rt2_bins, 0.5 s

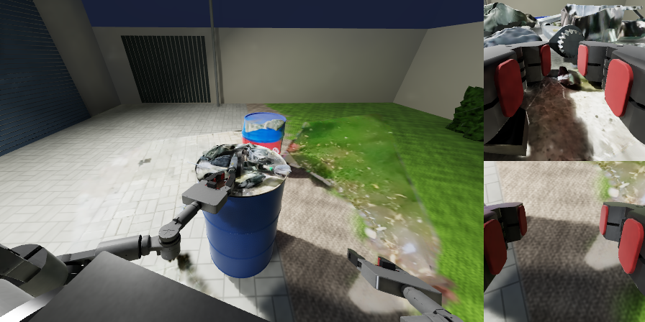R 705 -417 657, 74 -2 -67, -1 -100 2, 106. L 809 327 892, 98 -6 -17, -7 -100 -5, 48. Base. Head 18 33. Camera 127 16 1470, 80 26 -54, 31 -95 0

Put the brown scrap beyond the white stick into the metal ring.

0 128 128 128 128 128 128 0 124 129 130 129 125 129 142 128 128 128 128 128
